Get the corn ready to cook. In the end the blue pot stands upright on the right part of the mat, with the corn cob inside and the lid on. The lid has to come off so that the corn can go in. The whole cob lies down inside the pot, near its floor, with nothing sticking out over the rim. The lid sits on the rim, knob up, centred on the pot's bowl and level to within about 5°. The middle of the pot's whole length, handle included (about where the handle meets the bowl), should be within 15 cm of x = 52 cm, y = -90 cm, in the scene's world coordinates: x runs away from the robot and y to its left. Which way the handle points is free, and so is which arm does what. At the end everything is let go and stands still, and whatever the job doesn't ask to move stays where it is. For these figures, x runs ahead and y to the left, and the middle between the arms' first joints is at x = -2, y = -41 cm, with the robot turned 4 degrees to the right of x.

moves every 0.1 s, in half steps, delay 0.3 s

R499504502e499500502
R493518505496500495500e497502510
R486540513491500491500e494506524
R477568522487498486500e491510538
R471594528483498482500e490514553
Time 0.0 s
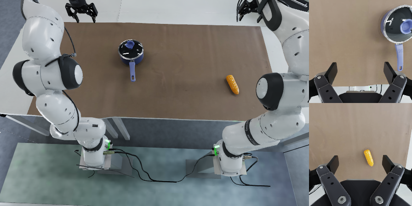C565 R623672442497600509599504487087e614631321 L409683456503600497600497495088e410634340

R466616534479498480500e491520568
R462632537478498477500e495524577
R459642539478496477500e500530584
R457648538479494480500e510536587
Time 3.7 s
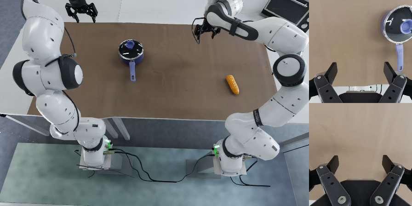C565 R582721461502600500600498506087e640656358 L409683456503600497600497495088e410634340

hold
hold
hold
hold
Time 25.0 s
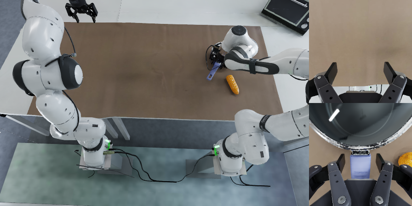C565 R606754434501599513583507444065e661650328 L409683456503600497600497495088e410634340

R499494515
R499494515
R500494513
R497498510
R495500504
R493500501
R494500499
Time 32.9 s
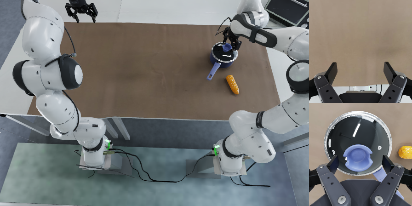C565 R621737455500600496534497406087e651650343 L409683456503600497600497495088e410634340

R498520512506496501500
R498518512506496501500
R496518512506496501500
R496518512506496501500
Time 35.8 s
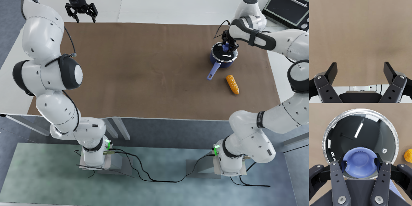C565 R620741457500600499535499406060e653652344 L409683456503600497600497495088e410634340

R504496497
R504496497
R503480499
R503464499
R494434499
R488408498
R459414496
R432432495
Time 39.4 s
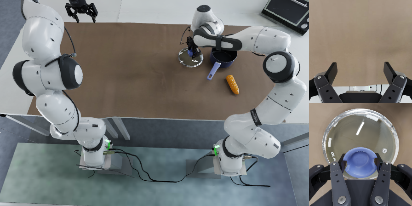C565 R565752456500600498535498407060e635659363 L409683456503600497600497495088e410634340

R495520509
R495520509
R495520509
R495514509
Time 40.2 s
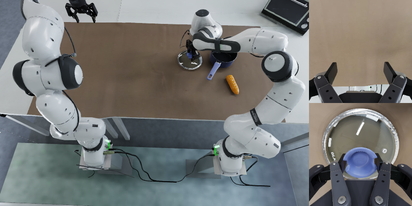C565 R565758455500600498535498407060e635661365 L409683456503600497600497495088e410634340

R501500507501502498527
R503500506501502498527
R504500505501500498527
R504498505501500498520
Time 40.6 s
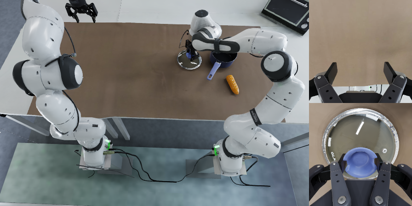C565 R563759456499600499535499406060e634661365 L409683456503600497600497495088e410634340

R504500505499500497507
R505500503
R505500503
R505498503
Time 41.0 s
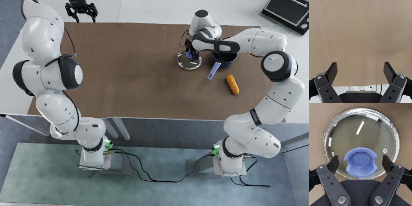C565 R563759456499600499535499406087e634661365 L409683456503600497600497495088e410634340

R505498503
R505498503
R505498503
R505498503
R505498503
R504498502
R504496500
R504496497
R505496496
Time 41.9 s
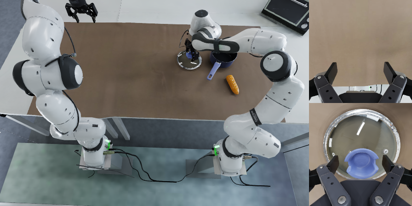C565 R564759457500600499535499406087e634661365 L409683456503600497600497495088e410634340

R505496496
R505496496
R505496496
R505496496
R505498496
R503498495
R502498496
R500498496
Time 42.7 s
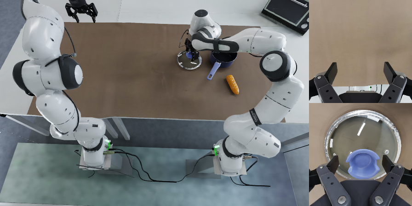C565 R564759457500600499535499406087e634661365 L409683456503600497600497495088e410634340

R500498496
R500480496
R500462496
R500420496
R497384494
R513364480499496502491
R533358468499494502491
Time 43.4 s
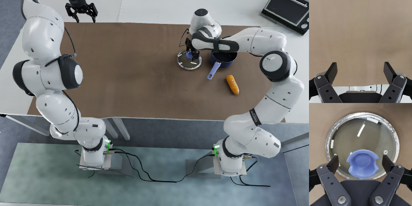C565 R564757458501600499534499406087e633660364 L409683456503600497600497495088e410634340

R549398460499478502492
R554440459499462502500
R560480451498452504500
R564506439495446504500
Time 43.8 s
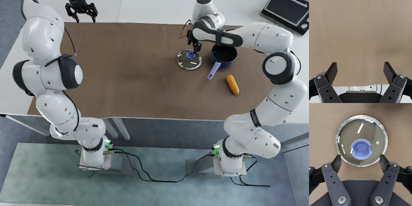C565 R565737456502600500535499406078e632654359 L409683456503600497600497495088e410634340

R572514430495444504500
R575512427498444504500
R575510427500444504500
R575510431503444504500
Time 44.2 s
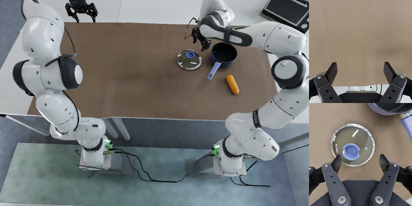C565 R574731452502600499555498417078e637649352 L409683456503600497600497495088e410634340

R573510435503442504500
R572510439505442503500
R569508439506442506500
R567506438504442509500
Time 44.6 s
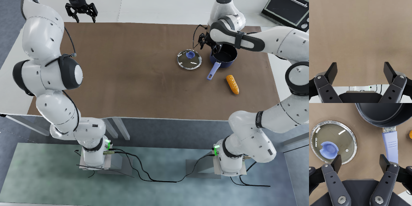C565 R587732442503600497576496435078e646647343 L409683456503600497600497495088e410634340

R567504438503440511500
R568500437503440511500
R566498436505440512500
R565496435505442512500
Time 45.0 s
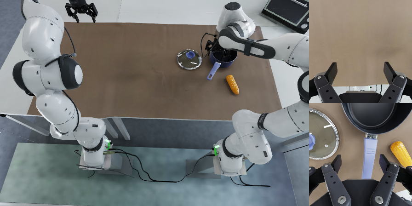C565 R599733434506600497591494459078e654647333 L409683456503600497600497495088e410634340

R565496435505442512500
R565494437505442512500
R554496445508440511500
R543496453508442511500
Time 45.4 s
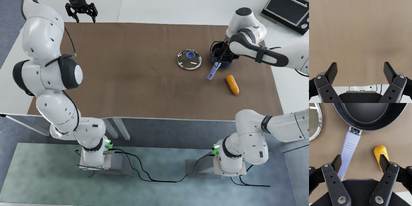C565 R611734425505600497599494486078e665651325 L409683456503600497600497495088e410634340

R539506457509456509500
R535514460510472507500
R533518463508484506500
R529516468509490505500
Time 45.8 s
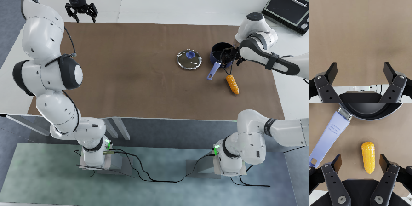C565 R620735418504600496599497514078e673658316 L409683456503600497600497495088e410634340

R524510472509492505500
R517504482509492505500
R512504486511494506500
R510504490511494506500
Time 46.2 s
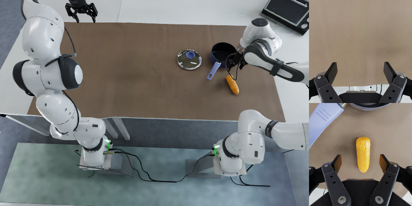C565 R625739413503600496598498521078e678662311 L409683456503600497600497495088e410634340

R508506489511494506500
R507508490511494506500
R509510491511494506500
R507508495511496506500
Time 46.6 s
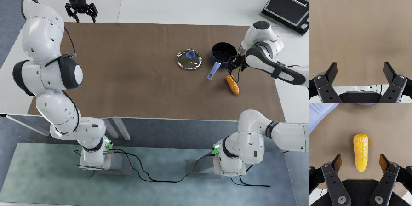C565 R628741411503600496598498522078e679663308 L409683456503600497600497495088e410634340

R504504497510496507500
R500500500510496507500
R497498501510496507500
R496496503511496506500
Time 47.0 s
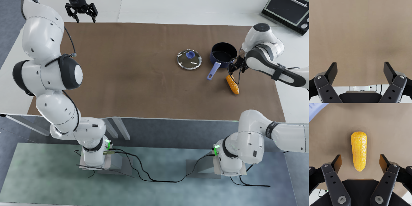C565 R629743410504600496598497522078e680664307 L409683456503600497600497495088e410634340

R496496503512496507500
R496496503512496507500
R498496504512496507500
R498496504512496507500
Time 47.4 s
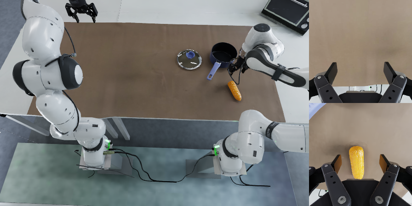C565 R629743410504600496598497522078e680664307 L409683456503600497600497495088e410634340

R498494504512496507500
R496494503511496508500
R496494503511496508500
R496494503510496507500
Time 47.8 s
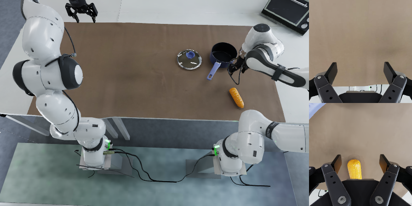C565 R629743410504600496598497522078e680664307 L409683456503600497600497495088e410634340

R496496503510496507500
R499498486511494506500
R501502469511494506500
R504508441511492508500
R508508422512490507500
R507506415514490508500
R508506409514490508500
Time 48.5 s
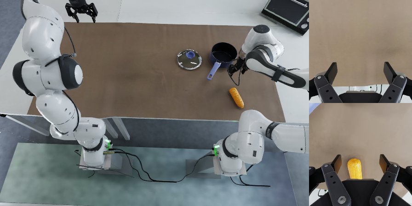C565 R629744408504600495597497523078e680665305 L409683456503600497600497495088e410634340

R507506406514490508500
R506508404515490506500
R503502431515492506500
R501516439516492504500
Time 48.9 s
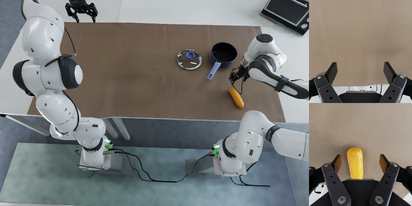C565 R631748394503600495597499526078e682669291 L409683456503600497600497495088e410634340

R502528449514492503500
R501526460512492502500
R499532472512494502500
R499534486512496504500
